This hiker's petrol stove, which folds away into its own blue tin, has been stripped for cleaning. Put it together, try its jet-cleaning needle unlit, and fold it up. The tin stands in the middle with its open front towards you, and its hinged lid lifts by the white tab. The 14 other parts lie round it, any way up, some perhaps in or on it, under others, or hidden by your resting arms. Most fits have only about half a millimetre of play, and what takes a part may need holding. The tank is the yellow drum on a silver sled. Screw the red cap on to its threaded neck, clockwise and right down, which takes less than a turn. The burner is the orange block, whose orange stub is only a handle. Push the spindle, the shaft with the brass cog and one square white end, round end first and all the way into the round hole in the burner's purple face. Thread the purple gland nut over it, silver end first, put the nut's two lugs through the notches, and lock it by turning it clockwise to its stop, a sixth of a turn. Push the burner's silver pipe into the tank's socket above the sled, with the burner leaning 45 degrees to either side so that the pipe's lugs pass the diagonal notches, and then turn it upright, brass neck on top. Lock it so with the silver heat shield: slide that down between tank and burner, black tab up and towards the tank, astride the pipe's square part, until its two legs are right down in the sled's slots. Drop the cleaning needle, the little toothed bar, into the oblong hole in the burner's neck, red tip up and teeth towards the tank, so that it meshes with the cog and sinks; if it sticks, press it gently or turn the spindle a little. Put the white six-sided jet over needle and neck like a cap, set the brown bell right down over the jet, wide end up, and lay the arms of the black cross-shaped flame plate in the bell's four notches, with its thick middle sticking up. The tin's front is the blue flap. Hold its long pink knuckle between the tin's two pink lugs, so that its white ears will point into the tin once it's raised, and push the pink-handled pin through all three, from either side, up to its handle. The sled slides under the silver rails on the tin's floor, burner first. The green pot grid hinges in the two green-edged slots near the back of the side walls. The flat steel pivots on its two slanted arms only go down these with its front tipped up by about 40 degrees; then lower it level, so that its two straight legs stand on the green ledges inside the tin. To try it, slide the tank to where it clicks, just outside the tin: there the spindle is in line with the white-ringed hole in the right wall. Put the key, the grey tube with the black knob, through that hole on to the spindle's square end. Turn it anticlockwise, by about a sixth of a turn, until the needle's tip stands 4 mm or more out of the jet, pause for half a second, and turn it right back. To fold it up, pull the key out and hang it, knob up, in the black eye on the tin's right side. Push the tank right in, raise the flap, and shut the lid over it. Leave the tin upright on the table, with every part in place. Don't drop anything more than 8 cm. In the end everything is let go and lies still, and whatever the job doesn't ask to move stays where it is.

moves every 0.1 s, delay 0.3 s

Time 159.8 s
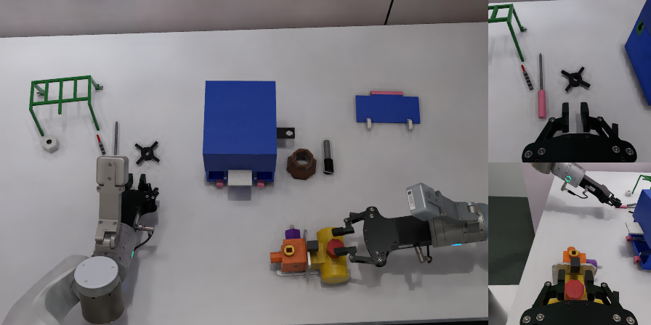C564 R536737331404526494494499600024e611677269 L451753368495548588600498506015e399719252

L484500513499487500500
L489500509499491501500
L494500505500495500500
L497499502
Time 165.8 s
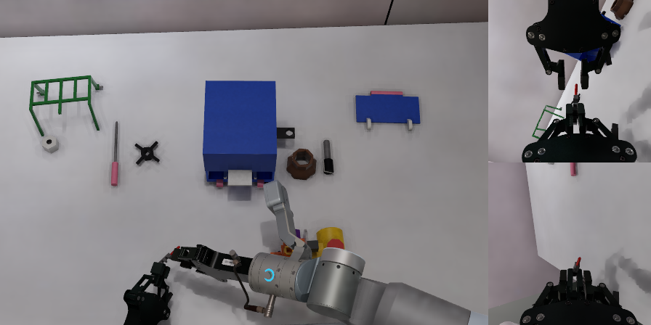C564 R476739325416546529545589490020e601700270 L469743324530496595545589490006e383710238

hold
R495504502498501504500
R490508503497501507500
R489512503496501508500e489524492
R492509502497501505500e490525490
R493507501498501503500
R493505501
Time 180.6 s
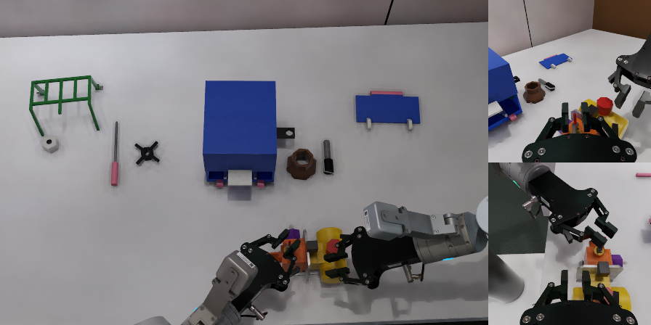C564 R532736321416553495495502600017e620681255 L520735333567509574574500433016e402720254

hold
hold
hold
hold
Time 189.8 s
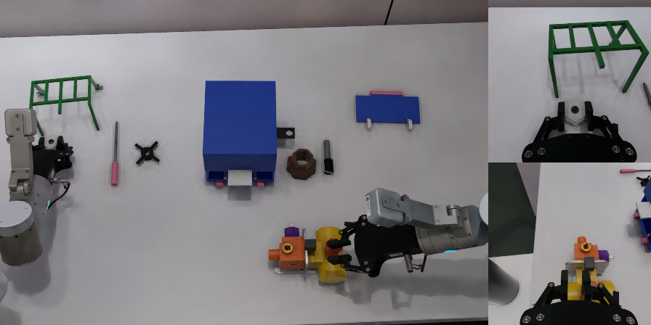C564 R534733329417555505507502600017e620680255 L415755385495551586600500506025e392709254

R503492515501505499500 L538495479501506499490
R501496507 L548493474501507499490
R500498503 L556493469501508498490
L564492467501510498490
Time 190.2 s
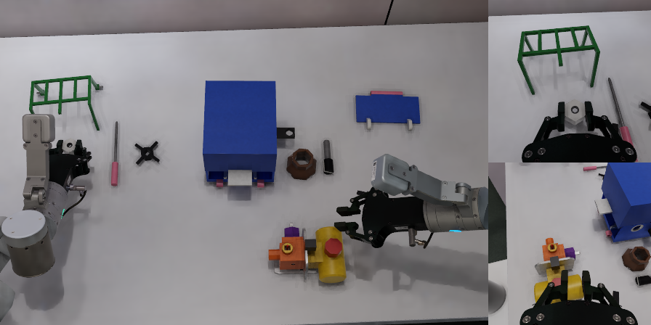C564 R537729339420557517520500598017e620678255 L429750379501549587600499499025e390710251

L564492466501510498490
L566491466501511499490e510515497
L566491465501511499490e514517500
L566491466500510498490
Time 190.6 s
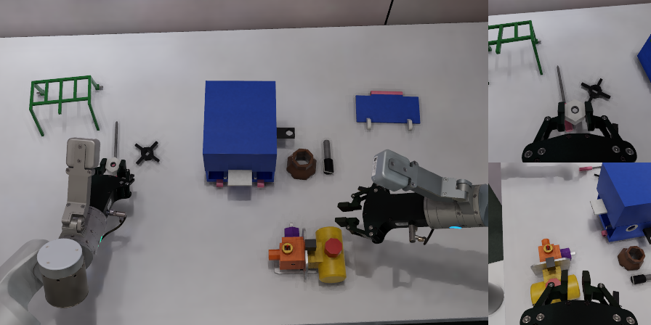C564 R537729339420557517521500598017e620678256 L452746367512547588599497488025e391713250

L565491466500510499490
L566490466500511500490
L565490466500511500490
L561490468500510500490
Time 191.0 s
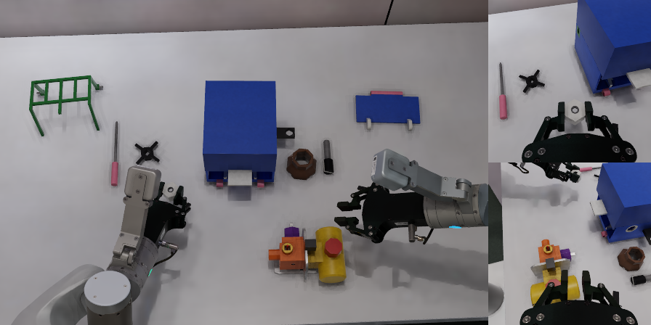C564 R537728339420557517521500598017e620678256 L477743353525546585596497474025e397718251

L557490471500509500490
L549491475499508500490e528512508
L543492478499507500490e527511507
L533494483500505500490
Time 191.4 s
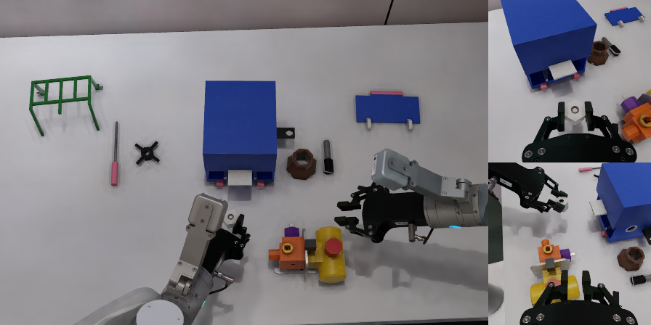C564 R537728340420557517521500598017e620678256 L501740341536547581592497461025e406722255

L527496487500504500490
L517498491
L511499495500502501490
L504500498
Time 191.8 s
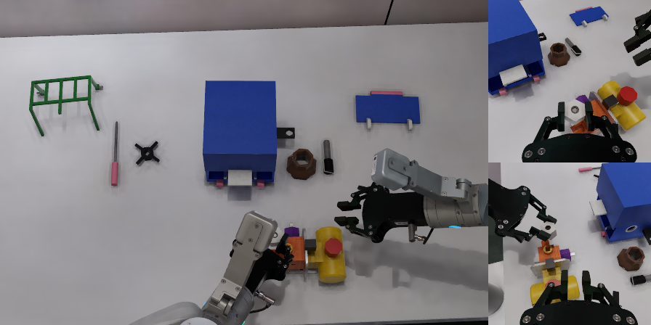C564 R537728340420557517521500598017e620678256 L516737334542547578589497454025e414725257

hold
hold
hold
L500503501498500500490
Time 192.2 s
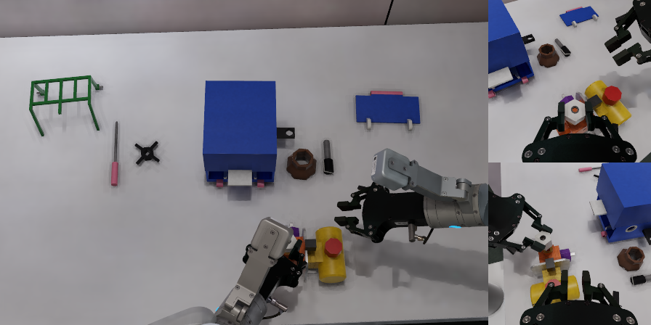C564 R537728340420557517521500598017e620678256 L518737332543547577588497453025e417726258

L500505502497501500490
L500505503497501500490
L499505504497501501490
L499503503
L499499503
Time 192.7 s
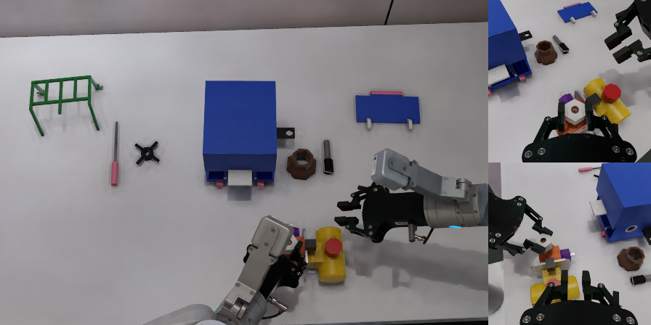C564 R537728340420557517521500598017e620678256 L519738332544550575587496452025e417725259

hold
hold
hold
hold
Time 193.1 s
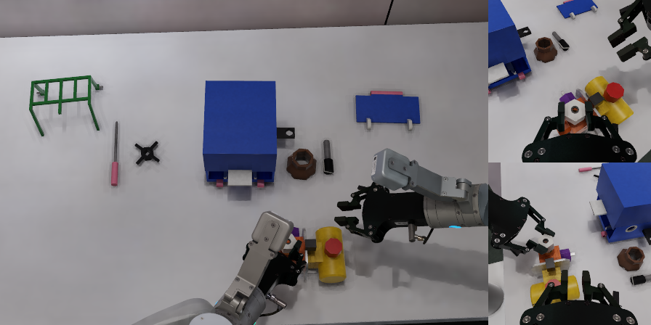C564 R537728340420557517521500598017e620678256 L518739333544551574587496451025e417725259

L500503500
L501506500
L500507500
L500508499
L500508499
L500508499
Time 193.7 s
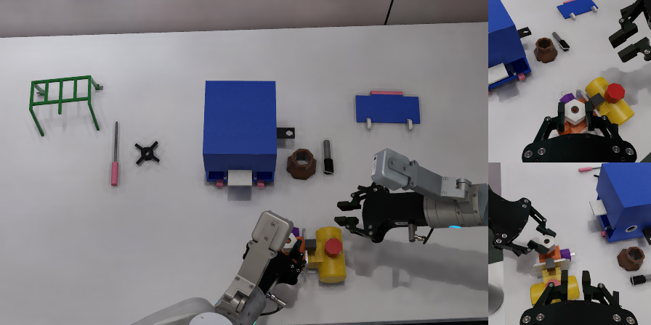C564 R537728340420557517521500598017e620678256 L519740333544551574587496451025e417725259

L500508499
L500509499
L499509499500499501490
L499508498
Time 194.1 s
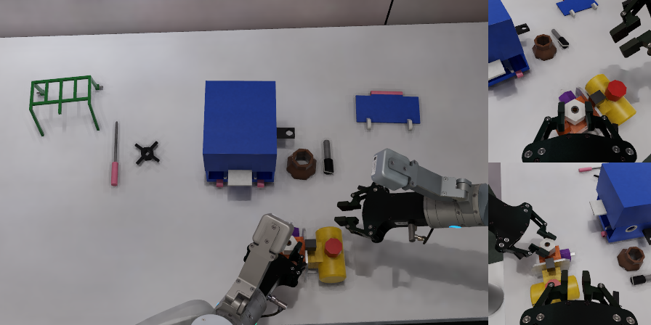C564 R537728340420557517521500598017e620678256 L519742333544551574587496451025e417726258

L499503499
hold
hold
hold
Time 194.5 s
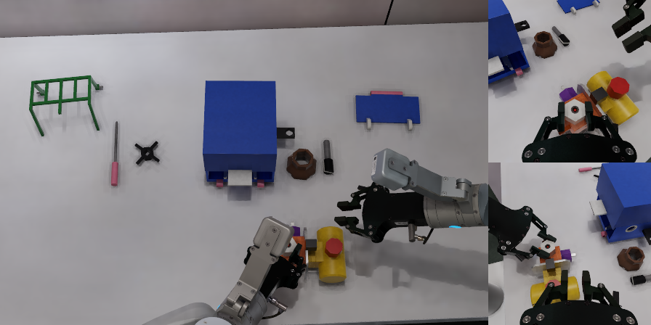C564 R537728340420557517521500598017e620678256 L519744333543551574588496452025e417726258

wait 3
R499504506500504500500 L500501500499500500514
R497508513501508501500 L500501500499500500506
R493514519501513502535
R492519525500516502535 L501498500
R491521526500517502525 L501498500
R490521527501517502507
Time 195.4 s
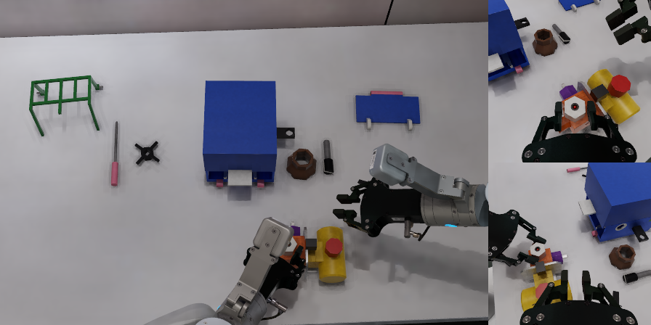C564 R536730346422556528533498594027e619680256 L519745333543552574588496452032e417726258

R490520523500516502500 L499496497
R490519521500515502500 L497494494
R490517521501514502500 L491489486
R490518521500514502500 L487485479
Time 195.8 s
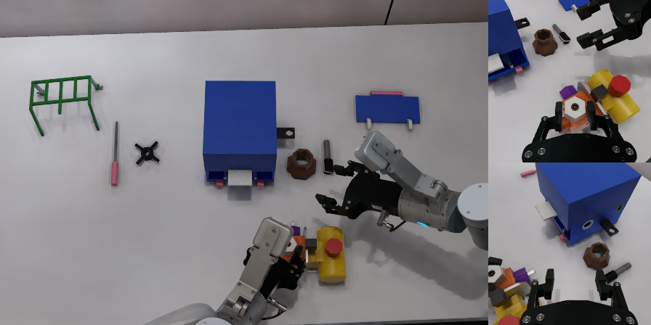C564 R534738358431553549556498583052e617684259 L519744332543552574588496452031e416726257

R491517521500513502500 L492489485
R492516520500513502500 L498497495
R494512514500509502500
R494509507500505501500
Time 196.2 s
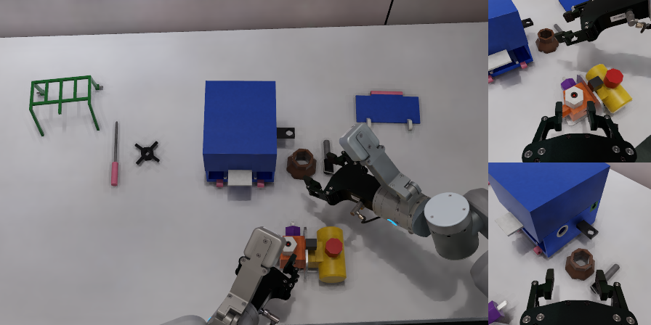C564 R531744369443551565574498567052e612690263 L515740327543551574588496452031e414726256

R498504503
R498502500
hold
hold
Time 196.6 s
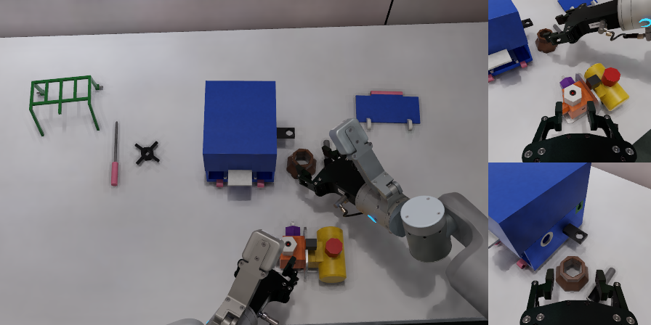C564 R529747372447550569579499562052e610693265 L515740327543551574588496452031e413726255

R496505504
R494508507
R492509507
R494507504
R495506503
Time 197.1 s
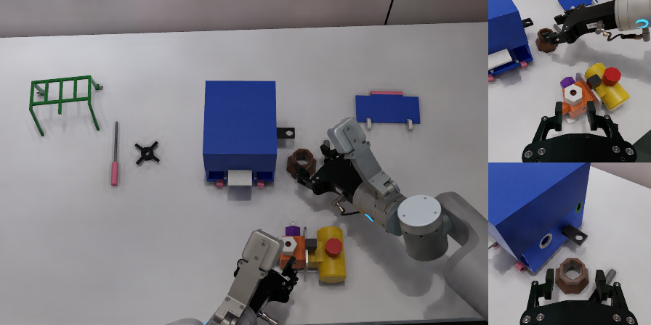C564 R528748374447550569579499561052e608694266 L515740327543552574588496452031e413726255

R496506504
R496506504
R496506504
R495505504
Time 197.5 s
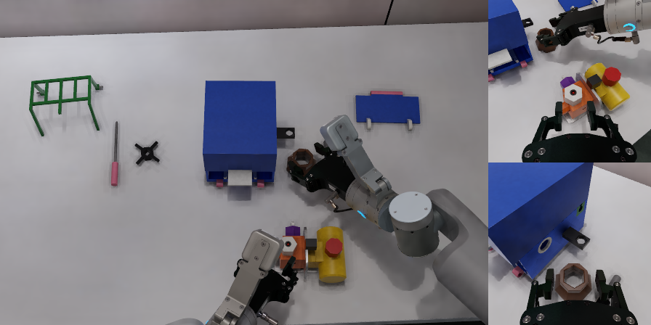C564 R527750376447550569579499561052e606696268 L515740327543552574588496452031e413726255

R497503502500500500460
R498501500500500500460
R500501500500500500460
R500501499500500500466
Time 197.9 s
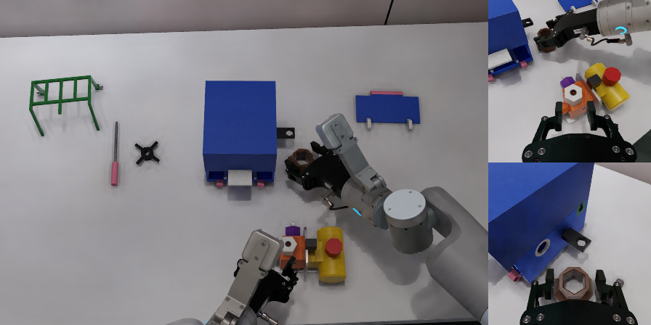C564 R525752377447550569579500561041e604697269 L515740327543552574588496452031e413726255

R500500499500500500466
R500501499500500500466
hold
hold
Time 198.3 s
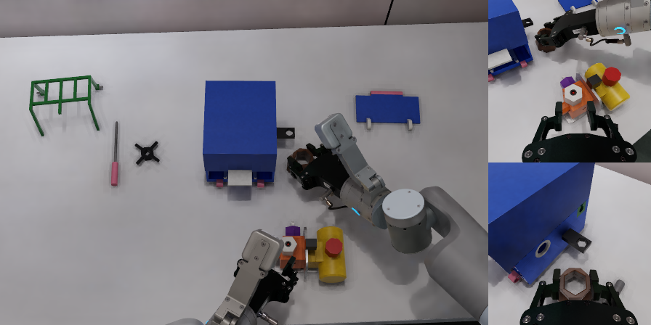C564 R525752377447550569579500561036e604697269 L515740326543552574588496452031e413727255

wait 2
R500496499 L500494494
R500491498 L500489489
R501481498499503504490 L502488483500500496500
R503472498498506507490 L503490480498499493500
R503474490496509511490 L497498484493498485533
R501478483495512514490 L494503489490499477533
R498482476494512514490 L487507496488499475524
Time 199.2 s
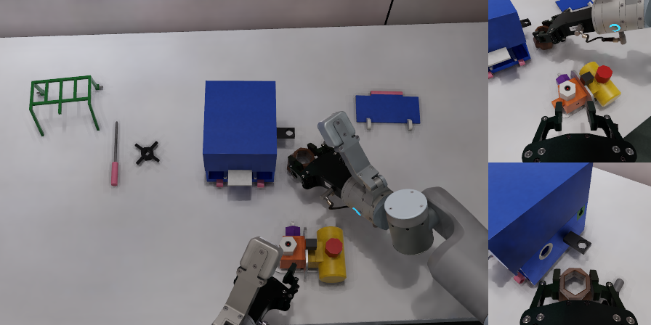C564 R526747376448549570582505557036e606696267 L515736321544551574588492453031e411728252

R496483472494510514490 L485506499488499474507
R493486473495510513490 L483501501489498476500
R491492474496511512490 L482500499490498478500
R484494472498512514490 L482498499492496478500e485501467
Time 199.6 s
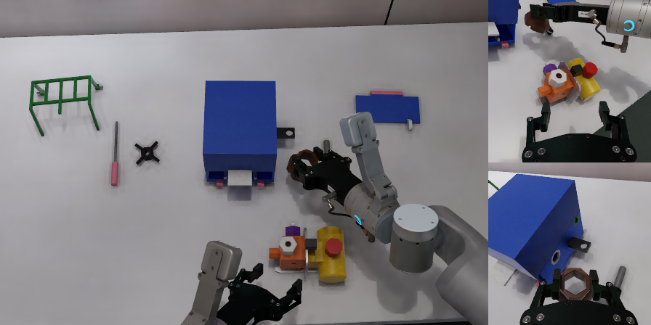C564 R526738368451545575587526542036e610697261 L513737318562542566577454457063e403729242

R481495469498514515490 L480500500492494479500e489502466
R478495466498515517490 L479503500492492480500
R474492464499515520490 L478504501493490481500
R473491461499514524490 L478506499491490480500
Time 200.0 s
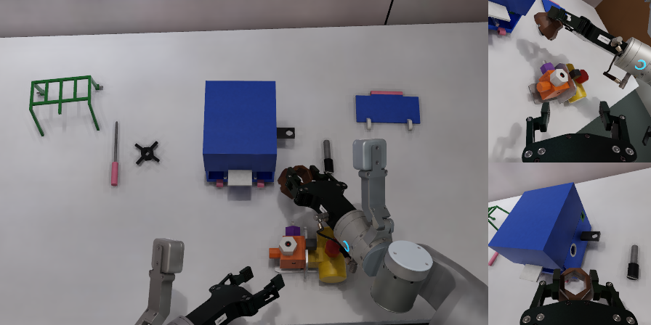C564 R523735358459539582587543523036e612701256 L507735317571528564559426467064e396728229

R472490459499513528490e485527491 L478506498490491478500
R473496461499511531490e484528487 L477503498489493477500
R474501465500508533490 L477501497488494477500
R477510472499505533490 L479500500489495479500
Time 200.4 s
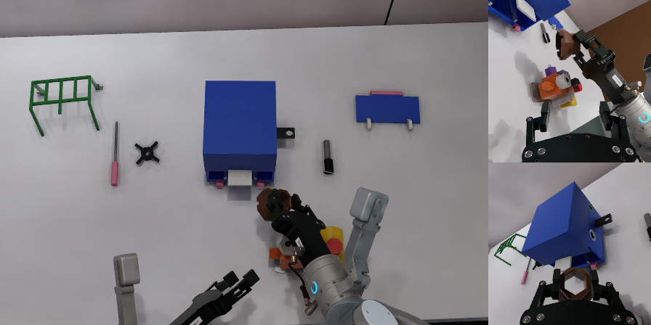C564 R515730345468527591571570504036e607710252 L499735317569514571537409482064e393728218

R480517476497504532490 L481502502489496481500
R486522485497504527490 L485509510492497486500
R487523490497504524490 L489516517494498490500
R492524498497504516490 L494519521497499495500
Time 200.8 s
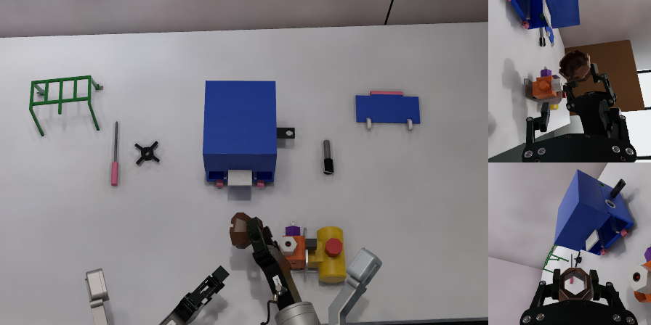C564 R506732333467511594531595500036e600721244 L491734317567504574506400500064e393728211

R494523503497504510490 L497518522
R496516505498504506490 L499513516
R497510503499503504490 L501509510
R499503502 L501503505
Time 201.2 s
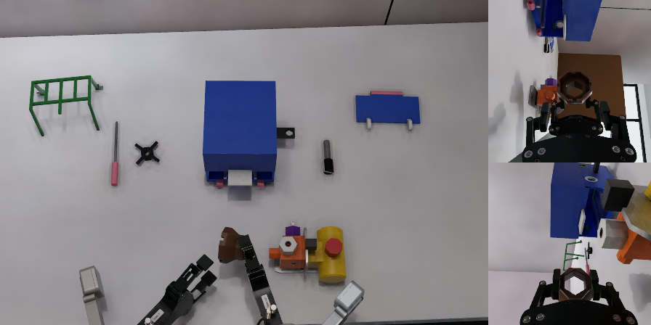C564 R501741332470507595506600495036e592729236 L487742325566502575497400505064e395730211

L502501501
L502499500
hold
hold
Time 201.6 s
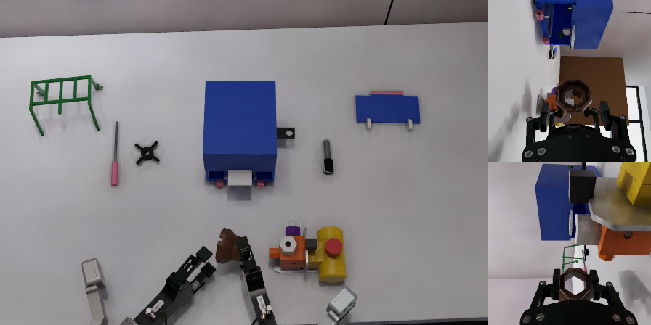C564 R501743332471507596503600494036e590731234 L487744327566502575497400505064e397731213

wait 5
L503500506499501500500
L506500510499502499500
L507499512500503499500
L505500508
L504499507
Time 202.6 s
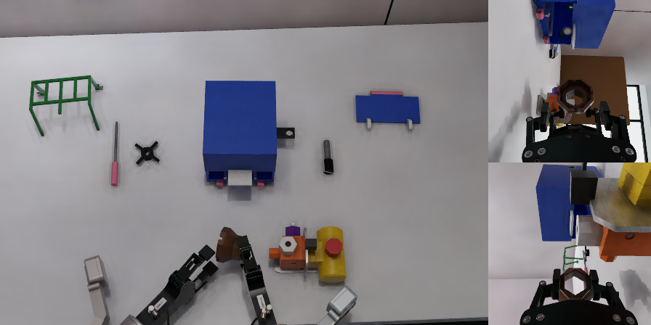C564 R501743332471507596503600494036e589731234 L489744328567502574497400505064e398732215

L505500505
L506500505
L506500505
L505500505
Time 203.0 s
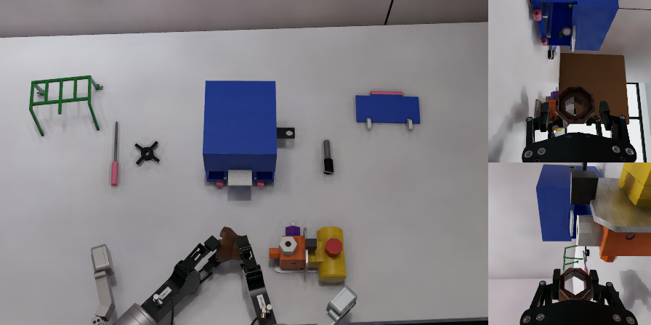C564 R501743332471506596503600494036e589731234 L491744331569502573497400505064e400733218

L503500504
L502500502500500500460
L501500500500500500460
L500500500500500500460
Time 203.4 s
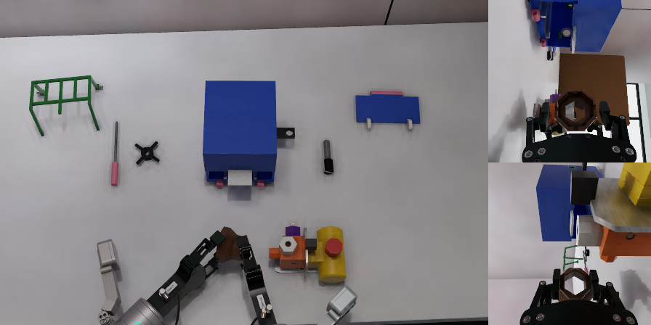C564 R501743332471506596503600494036e589731234 L492744333569502573497400505064e401734220

L500500500500500500460
L500500500500500500460
L500500500500500500460
hold
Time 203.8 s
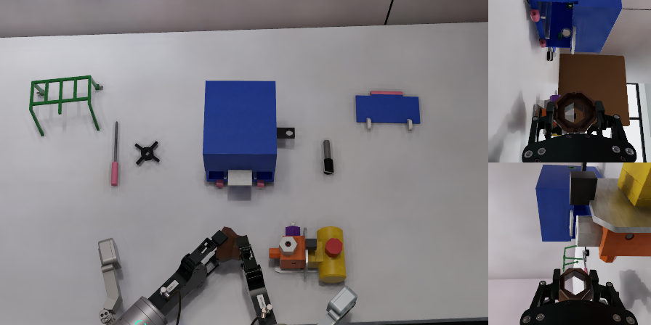C564 R501743332471507596503600494036e589731234 L493744334569502573497400505052e402734220

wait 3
R500500500500500500514
R500500500500500500511
R500500500500500500510
hold
hold
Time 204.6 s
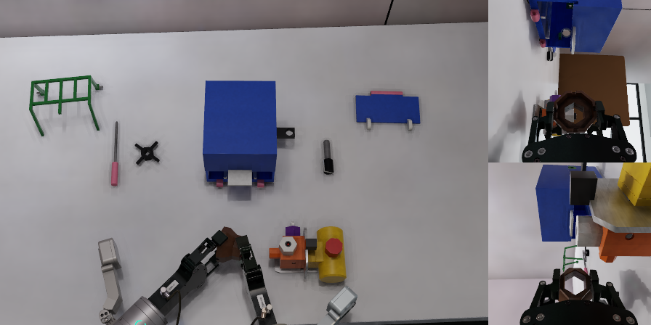C564 R501743332471507596503600494045e589731234 L493744334569502573497400505052e402734220

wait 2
R502499493
R504498487501499499500
R509499479501497497500
R512498474502497495500
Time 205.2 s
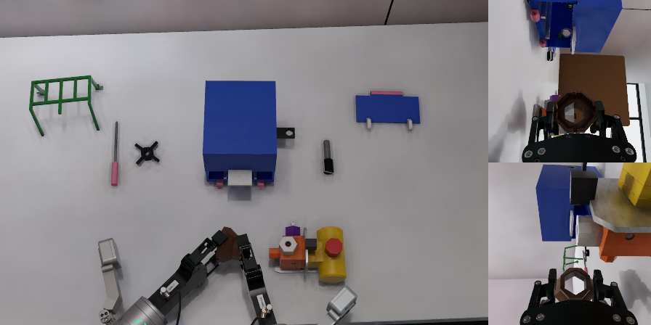C564 R501742332471506596503600495046e591731234 L493744334569502573497400505052e402734220

R514495478505495491500 L500500500
R514495485506492488500 L501499500500501501490
R518493491508490485500 L506492500504502509490
R520491493510489483500e536466500 L511483500508503517490
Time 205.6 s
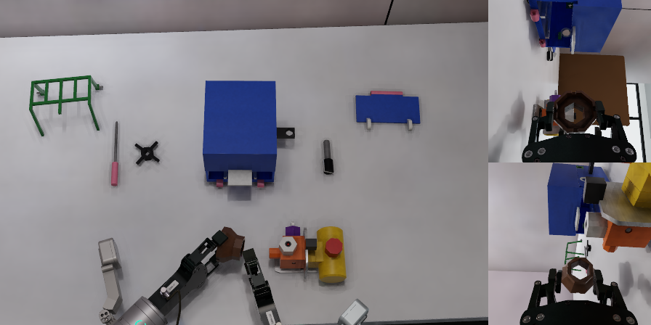C564 R505740324467503594510600500046e598726231 L493744333569502573497400505052e401734221

R522491496511487480500 L514476500510504521490
R524492499512487479500 L515476500511505523490
R526492503513486478500 L516478500512505524490
R525493504513486477500 L518480500512506524490
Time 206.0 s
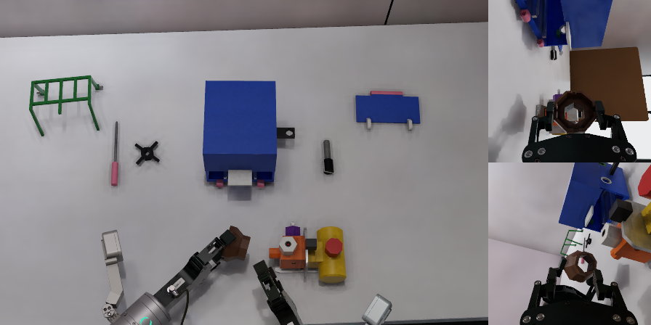C564 R511736320452500588530594516046e611714232 L496740333570511571518402498052e400732225

R527493507514486476500 L519483499512506525490
R528495508515485476500 L519483500512506526490
R530496511515485475500 L521485499512506526490
R530496512515486475500 L521485500513506526490
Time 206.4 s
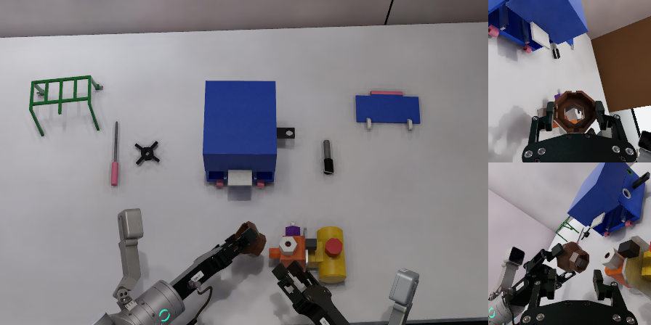C564 R519733321434502575550576542046e621697233 L502735334567527569552417481052e400729235

R529496515515486476500 L521487499513507526490
R529497516515485476500 L520488500513507526490
R529499521515486476500 L520493500512506526490
R528501525515486477500 L520498500512505526490e526492530
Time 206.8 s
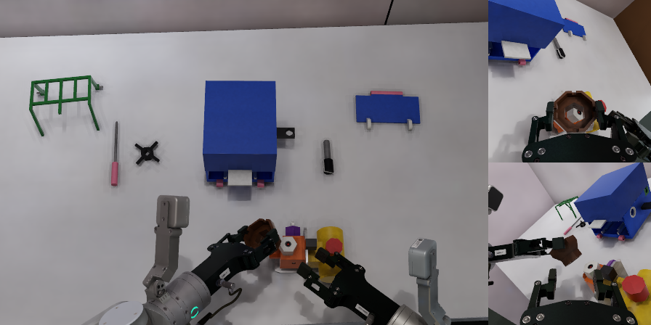C564 R528732323421513560558545568046e626685233 L509732334560541569577447465052e404726248

R523502524513488481500 L518501499510505522490
R519501523511491485500 L516503499508505518490
R512500516507494490500 L509502500505503512490
R508499511504497494500 L506501500503502507490
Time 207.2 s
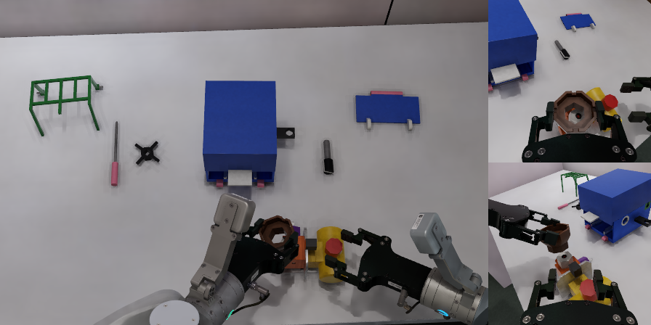C564 R538733330416528546550512585046e626682235 L516732334548549572587483454052e411722259

R504499505502499497500 L503500500502501504490
R502500503
hold
hold
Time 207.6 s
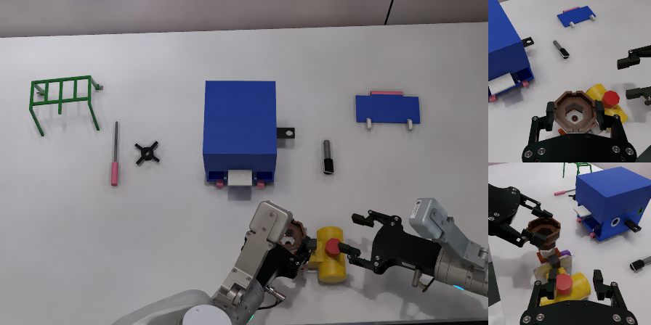C564 R541733334416534543546501589046e625683238 L518733334544551574587497450052e416721263

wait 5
L501503500
L501505501501499500490
L501504500
L501503498
hold
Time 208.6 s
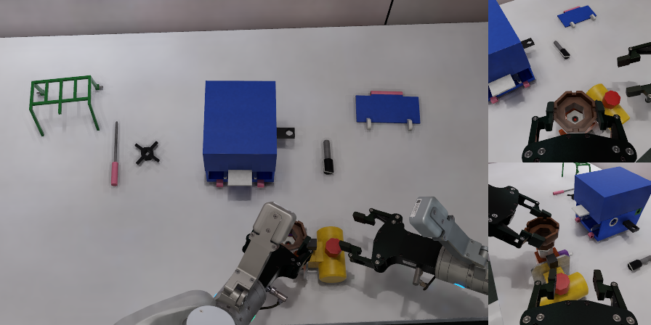C564 R541733335416534543546500589046e625683238 L518733334543550575587498451052e416721263

hold
hold
hold
L501500499
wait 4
L500503500
L500506500
L500507499
L499508500
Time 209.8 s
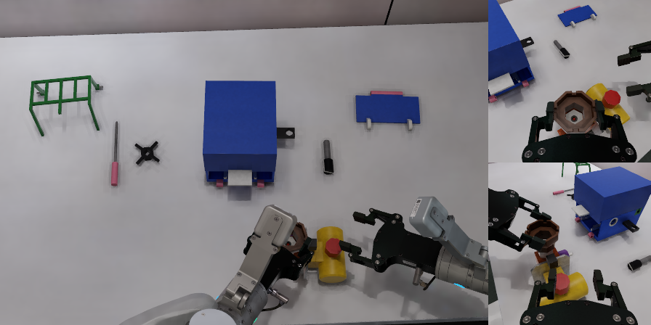C564 R541733335416534543546500589046e625683238 L519734334543550575587498451052e416721263

L499510500498500500490
L499512500
L500500500500500500490
L500500500
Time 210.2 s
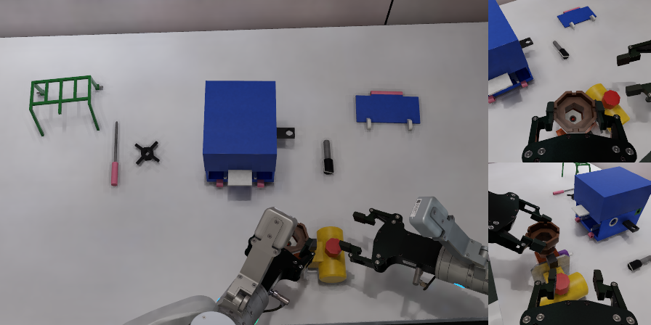C564 R541733335416534543546500589046e625683238 L519735334544549575587497451052e416722263

hold
hold
hold
hold
